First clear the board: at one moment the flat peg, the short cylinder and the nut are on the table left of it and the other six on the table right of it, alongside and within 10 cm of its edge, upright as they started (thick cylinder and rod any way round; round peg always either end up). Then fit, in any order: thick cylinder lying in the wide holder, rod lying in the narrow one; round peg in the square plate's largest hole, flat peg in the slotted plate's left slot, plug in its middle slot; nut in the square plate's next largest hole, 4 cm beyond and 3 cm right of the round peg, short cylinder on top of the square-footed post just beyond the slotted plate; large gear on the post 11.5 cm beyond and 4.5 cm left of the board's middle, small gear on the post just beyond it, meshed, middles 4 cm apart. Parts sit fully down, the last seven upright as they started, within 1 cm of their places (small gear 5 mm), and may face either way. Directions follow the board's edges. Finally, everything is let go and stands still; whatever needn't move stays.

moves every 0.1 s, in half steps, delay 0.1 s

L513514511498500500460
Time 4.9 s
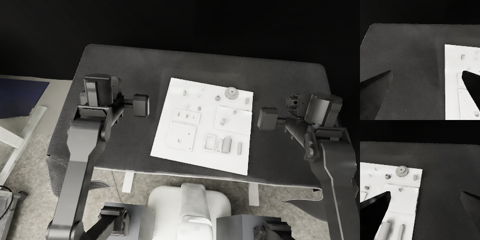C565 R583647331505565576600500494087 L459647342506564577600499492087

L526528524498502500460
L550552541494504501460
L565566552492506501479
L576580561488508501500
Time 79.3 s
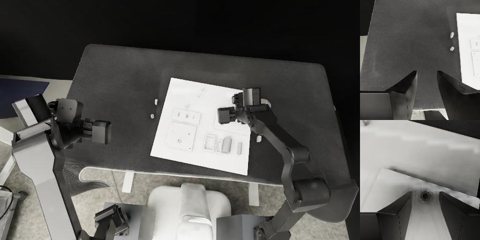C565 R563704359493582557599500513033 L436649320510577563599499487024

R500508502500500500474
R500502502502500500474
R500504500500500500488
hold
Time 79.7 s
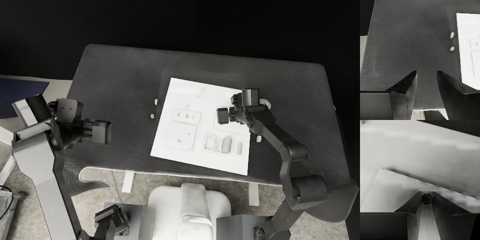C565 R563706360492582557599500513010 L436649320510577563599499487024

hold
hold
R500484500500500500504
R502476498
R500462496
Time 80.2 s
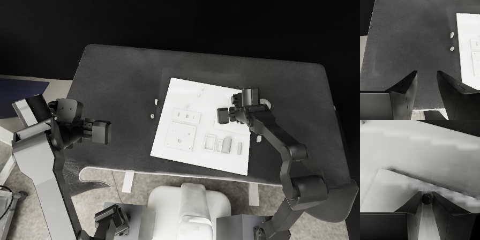C565 R563704360492582557599500513010 L436649320510577563599499487024

R496452498
R483462496
R473476493
R485492493
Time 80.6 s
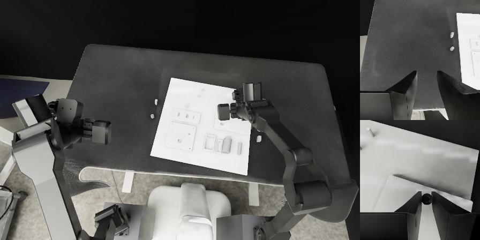C565 R561697359493582557599500513010 L436649320510577563599499487024

R496496498
hold
hold
hold
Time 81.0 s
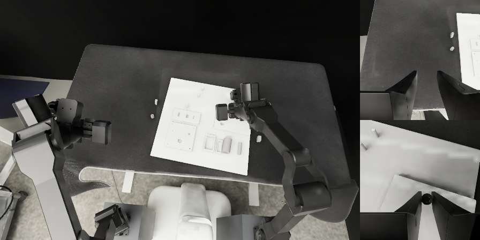C565 R560696359493582557599500512010 L436649320510577563599499487024

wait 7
R477500494502496500500
R458506486500494500500
R421508476500486500500
R401508470500482500500
R382508467500474500500
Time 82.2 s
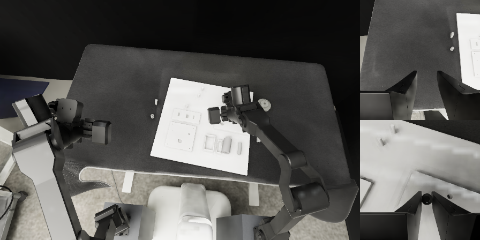C565 R549697355489582556598500519010 L436649320510577563599499487024

R376510464500470500500
R376512462498468500500
R374510464498466500500
R376510464500464500500
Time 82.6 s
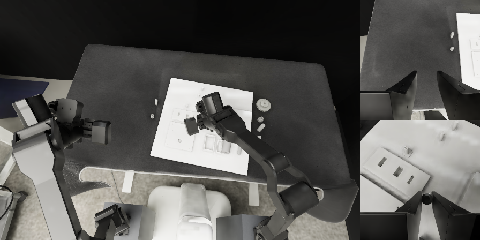C565 R525699348478582553592500539010 L436649320510577563599499487024

R376510464500462500500
R376508464500464500500
R374506462500464500500
R378508462500468500500
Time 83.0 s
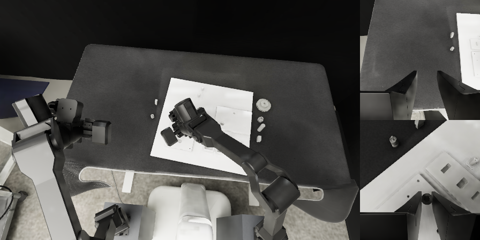C565 R500701341465582545580500561010 L436649320510577563599499487024

R378506464500472500500
R394512468500478500500
R409516473500484500500
R440520482500490500500
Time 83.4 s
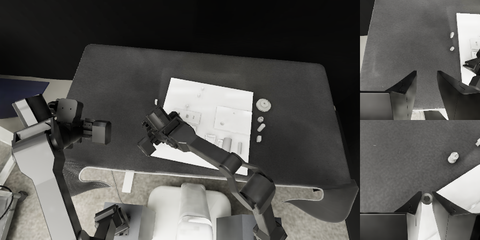C565 R477703334457582538567501574010 L436649320510577563599499487024

R463524490
R484520498
R494516501
R498508500
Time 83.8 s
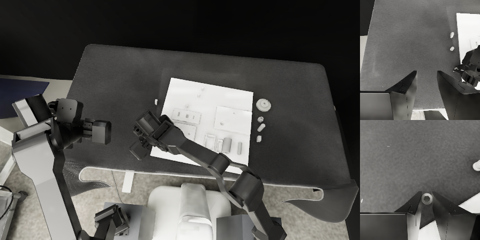C565 R470707332456582536564501576010 L436649320510577563599499487024

hold
R500504500
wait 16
R500500500500500500515
R500500500500498500515
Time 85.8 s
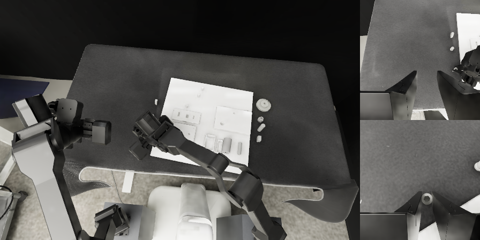C565 R470707332456582537565501576012 L436649320510577563599499487024

R502502500500500498510
hold
hold
R498498504
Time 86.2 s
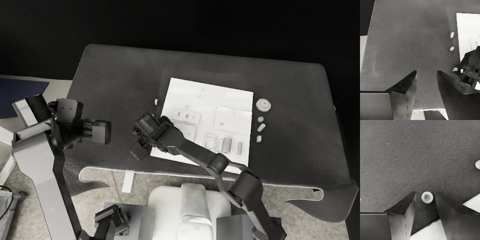C565 R470708332457582536564500576024 L436649320510577563599499487024

R498496502
R506484495
R513472493
R523458492498502500506
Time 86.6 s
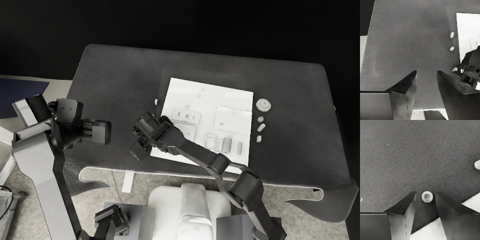C565 R471706332457582536564500576024 L436649320510577563599499487024

R531454491498504500506
R563472490492514499500
R591488489490522497500
R617500488483532496500
